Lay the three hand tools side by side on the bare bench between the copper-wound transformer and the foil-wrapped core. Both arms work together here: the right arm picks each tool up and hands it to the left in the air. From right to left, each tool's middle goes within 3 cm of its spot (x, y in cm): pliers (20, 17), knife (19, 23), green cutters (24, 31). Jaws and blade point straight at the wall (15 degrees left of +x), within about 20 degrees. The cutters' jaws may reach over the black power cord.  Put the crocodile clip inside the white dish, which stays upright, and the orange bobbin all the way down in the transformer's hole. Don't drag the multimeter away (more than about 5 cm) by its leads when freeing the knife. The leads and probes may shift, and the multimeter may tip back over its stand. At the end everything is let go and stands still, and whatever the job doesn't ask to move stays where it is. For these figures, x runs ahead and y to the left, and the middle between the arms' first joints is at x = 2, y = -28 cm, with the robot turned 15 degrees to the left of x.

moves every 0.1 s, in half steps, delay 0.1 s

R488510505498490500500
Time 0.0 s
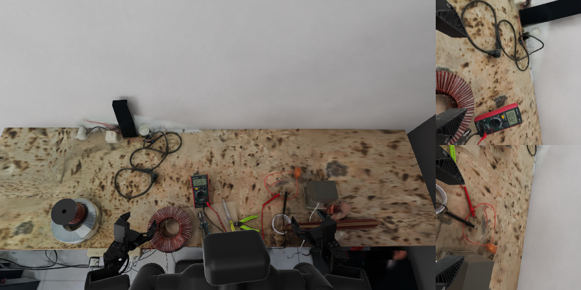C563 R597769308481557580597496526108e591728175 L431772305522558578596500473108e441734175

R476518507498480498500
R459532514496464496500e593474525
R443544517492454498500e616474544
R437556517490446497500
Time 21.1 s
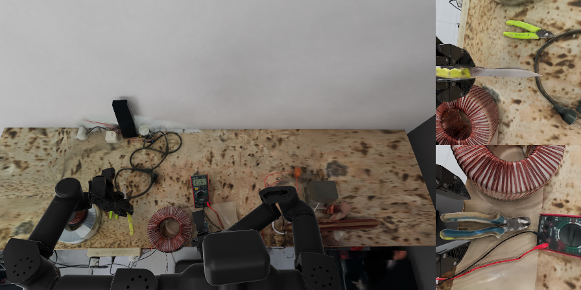C563 R493806284495598521597500525070e572730303 L405787305513598483597491522020e384700252

L461614472472524507490e532570586
L485620487476518509490e544584584
Re487472515 L507604490482512503490
Re485466517 L506578492488508501490
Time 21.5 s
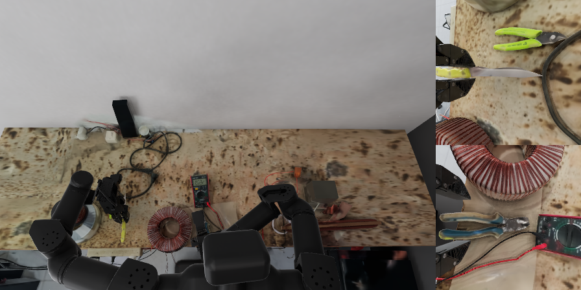C563 R493806284495598521597500525070e571728304 L400809302504594466600499508020e390710266

R500498506 L498548498
L502534498
L500514498
Re492482508 L502504498e500492504
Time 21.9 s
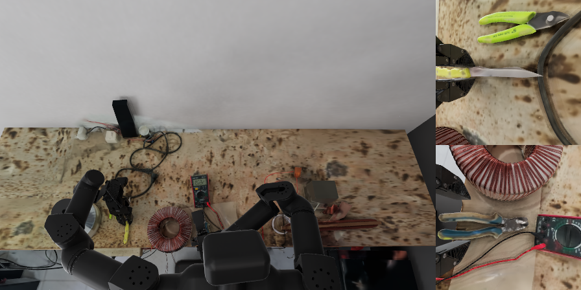C563 R493806285495597522597499525070e569725306 L400816302503593464600499507020e394716271

Re492484508 Le498490504
hold
hold
hold
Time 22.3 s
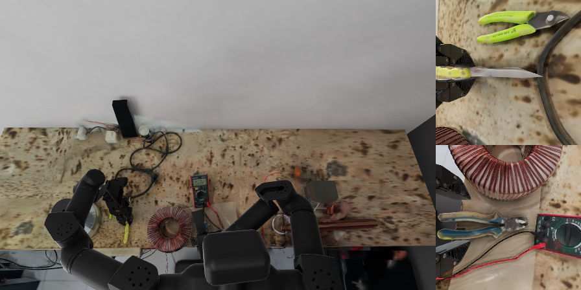C563 R493806285495597522597499525070e569724306 L400816302504593464600499507020e394715271

R506520496 L502502498500500500514
R512542493500498500500 L502502498500500500511
R516554493 L500502498500500500509
R514552495
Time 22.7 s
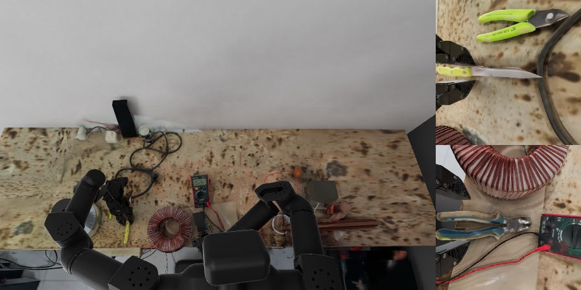C563 R494812284494597522596500526070e569725305 L400816302504593465600498508028e393714270

R508540498 L498480498504500502500
R506532500 L498458498510500501500e470456465
R502516500 L498426506522498499500e452434430
R502506500 L497404516534498498500
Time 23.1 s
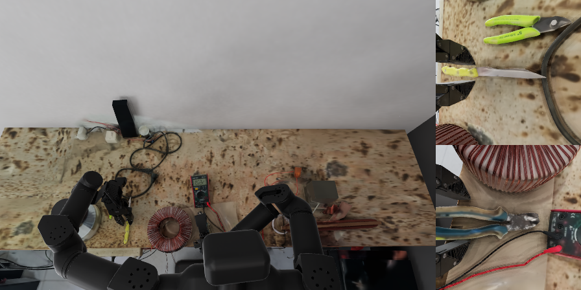C563 R496818284495597522597500526070e569728304 L400809302504596471600498508029e389708262

R498500500500498500460 L497404526544498496500
R500496500500498500460 L502412534550498496500
R500496500500500500460e508504498 L502428532544498498500
R500498502500500500460e508506498 L501440524536498498500
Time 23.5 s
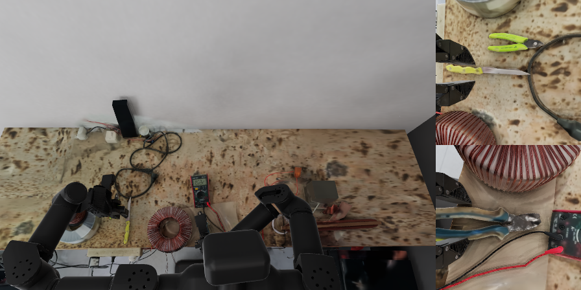C563 R496818283495597522596499527056e569728304 L399792308507600503599493510029e382696243

R498500500500500502460 L503462516522500499500
R498498502500500502460 L500474508514500501500
L502488506508500500500
L500494500
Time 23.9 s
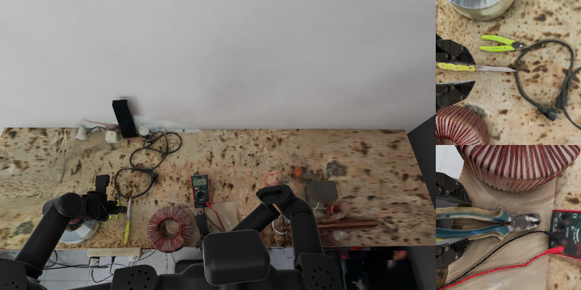C563 R496818283494597522596500527056e570729304 L400787310507599515599491509029e382691235

hold
hold
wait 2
R500478502 L518494505500496500500
R500458502 L537490510502490498500
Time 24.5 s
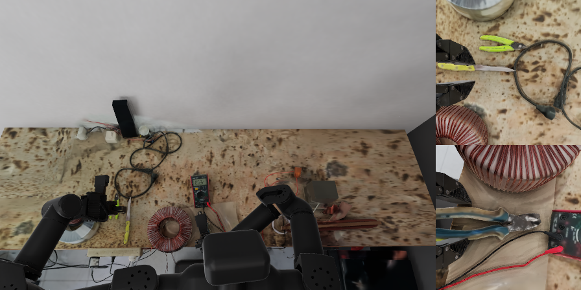C563 R496817283494598521596500527056e571727304 L400786311507599515599492511029e382691234

R497432512506488508490 L569484519504484494510
R497418518511478513490 L587480520504480492510
R497420530517466519490 L603476523506478492514
R498430536519460525490 L613474524506476492510
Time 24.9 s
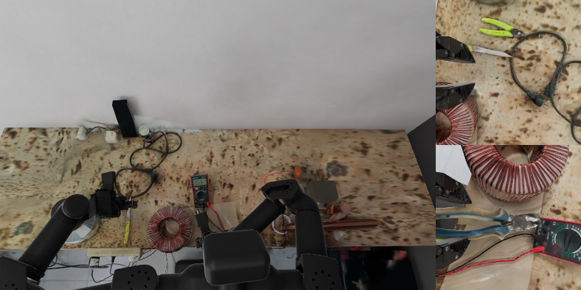C563 R494802286482595525591507542056e577718308 L416781316508598520596487526038e382691235

R503440560525460519490 L621472524505474490513
R504444580533462512490 L621472524505474490510
R495450610540470506490e540440504 L621472524507476490513
R496462624544476500490e528456501 L621470526507476490510
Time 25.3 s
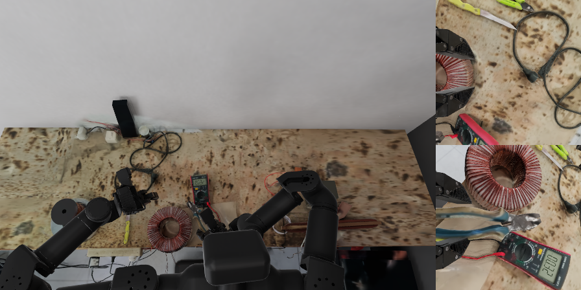C563 R493791300463585537574504567056e586704310 L439776322509596527587479544052e382695242

R491468633544482500490 L621470524505474490513
R491468633546482498490 L623470526505474490510
R494472630546484496490 L624470528507476490513
R494472628544484496490e510488498 L622470532507476490509e556590617
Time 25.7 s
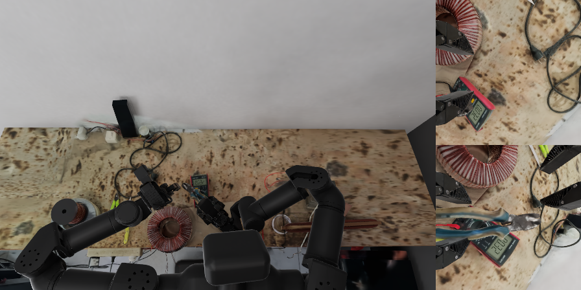C563 R491784325457571556564480574056e589698310 L461769329509594534575471560066e387704259

R495478606536486496490e514500495 L603476553507472488508e572588615
R498480590528490499490 L590482574507468484500
R497488556518494499490 L556498573505474490500
R502492540512498499490 L541514560504484494500
